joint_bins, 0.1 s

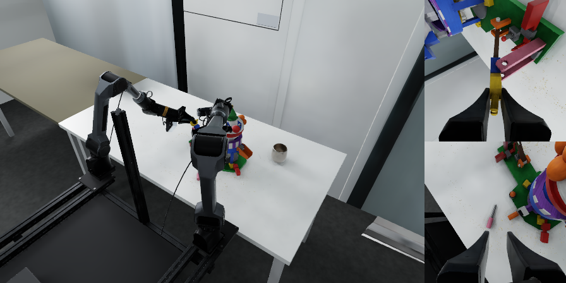R joints 27 87 -69 19 63 -33, 268 -90 209, 12 35 -93, 80 -59 -12, 22. L joints 0 111 -51 66 -48 82, 437 145 117, 62 -66 -42, 4 56 -83, 13. Camera -458 -636 948, 63 45 -63, 59 -81 1

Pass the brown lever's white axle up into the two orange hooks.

128 128 128 128 128 128 56 129 129 129 126 126 129 0
